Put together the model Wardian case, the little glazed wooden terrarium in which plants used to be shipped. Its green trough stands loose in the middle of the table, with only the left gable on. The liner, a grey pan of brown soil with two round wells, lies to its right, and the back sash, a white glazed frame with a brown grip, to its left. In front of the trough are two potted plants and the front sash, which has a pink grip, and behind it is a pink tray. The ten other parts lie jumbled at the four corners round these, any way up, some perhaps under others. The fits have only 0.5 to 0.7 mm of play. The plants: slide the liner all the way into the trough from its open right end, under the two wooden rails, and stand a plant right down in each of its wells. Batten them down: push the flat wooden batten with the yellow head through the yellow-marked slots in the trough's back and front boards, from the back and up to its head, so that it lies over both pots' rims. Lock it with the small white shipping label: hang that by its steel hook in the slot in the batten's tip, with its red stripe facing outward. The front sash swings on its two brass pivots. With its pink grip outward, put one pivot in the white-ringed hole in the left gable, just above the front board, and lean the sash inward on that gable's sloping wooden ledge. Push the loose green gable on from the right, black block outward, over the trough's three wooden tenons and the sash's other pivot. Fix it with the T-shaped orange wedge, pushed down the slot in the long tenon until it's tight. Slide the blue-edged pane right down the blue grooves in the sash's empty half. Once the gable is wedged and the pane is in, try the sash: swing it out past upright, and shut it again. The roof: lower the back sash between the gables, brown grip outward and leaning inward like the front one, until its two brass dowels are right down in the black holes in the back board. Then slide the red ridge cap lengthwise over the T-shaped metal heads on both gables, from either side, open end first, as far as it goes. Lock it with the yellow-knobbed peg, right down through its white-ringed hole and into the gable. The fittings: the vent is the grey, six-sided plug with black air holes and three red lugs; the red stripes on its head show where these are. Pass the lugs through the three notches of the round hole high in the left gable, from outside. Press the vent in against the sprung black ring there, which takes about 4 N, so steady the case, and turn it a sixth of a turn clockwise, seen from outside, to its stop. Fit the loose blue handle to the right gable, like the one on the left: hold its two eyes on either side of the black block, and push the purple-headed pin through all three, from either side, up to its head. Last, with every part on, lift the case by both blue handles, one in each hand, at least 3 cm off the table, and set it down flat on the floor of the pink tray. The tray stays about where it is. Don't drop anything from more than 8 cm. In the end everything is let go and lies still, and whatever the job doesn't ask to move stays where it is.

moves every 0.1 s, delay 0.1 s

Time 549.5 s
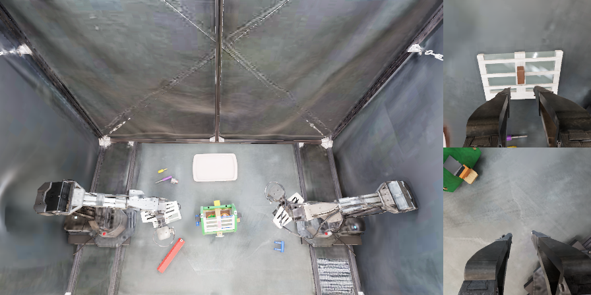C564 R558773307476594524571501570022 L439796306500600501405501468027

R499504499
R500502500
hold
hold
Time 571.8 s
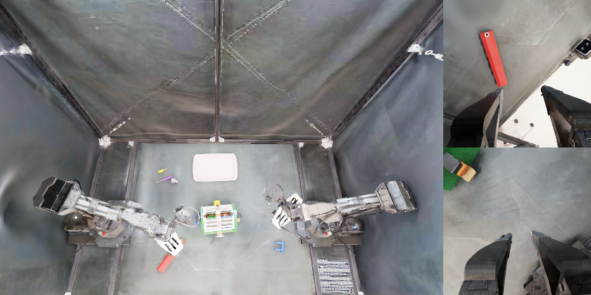C564 R558775307477594524571499570022 L455764269516597484571477433046

L493544502508493508500
L492546502509493508500
L495532502506495506500
L495533503506497505500
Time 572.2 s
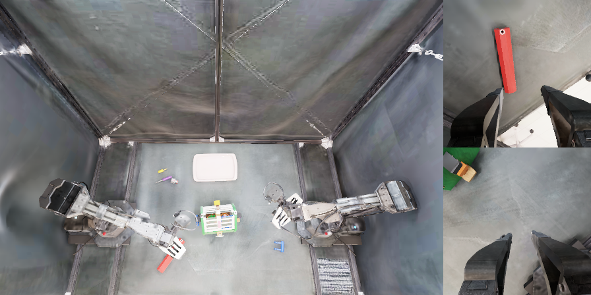C564 R558775307477594524571499570022 L453778269507599493579490440046

L495535503506497504500
L495537503506498504500
L495531502505499504500
L496524503504499503500
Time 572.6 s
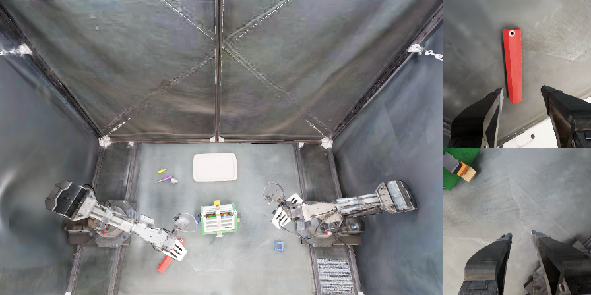C564 R558775307477594524571499570022 L451787269503600497582496443046

L497520503504499502500
L497518503503500501500
L498517502503501501500
L499515502
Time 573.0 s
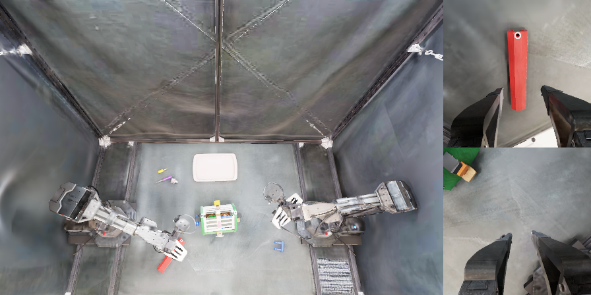C564 R558775307477594524571499570022 L450792269501600499583498444046

L498515503
L498514503
L497514503
L498512503502500501500
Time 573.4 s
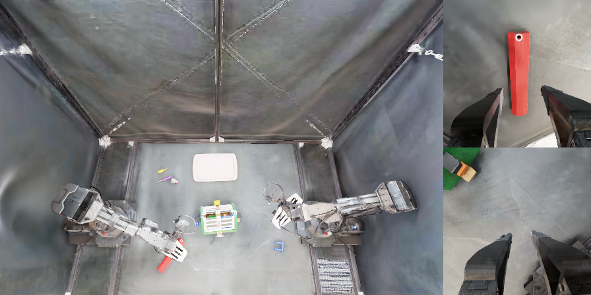C564 R558775307477594524571499570022 L450796269501600499583499444046

L498510502
L499507502
L499506502
L499505502
